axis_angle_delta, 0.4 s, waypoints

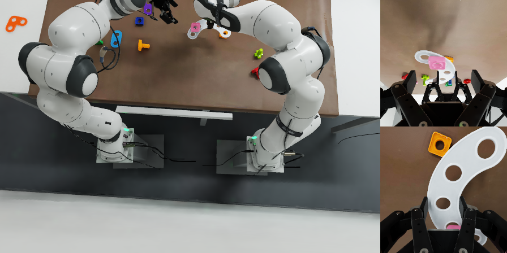R 545 -66 120, 0 0 -100, -100 -7 0, 52. L 522 90 199, 5 -56 -83, 100 8 0, 84. Camera -204 -13 1178, 20 1 -98, 6 -100 0

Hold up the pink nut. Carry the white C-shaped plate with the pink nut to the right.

right position: 0.1 0.1 0.2; gripper: 1.2
left position: -1.8 2.1 1.0; rotation: 0.57 0.36 -0.74 0.6; gripper: 8.4
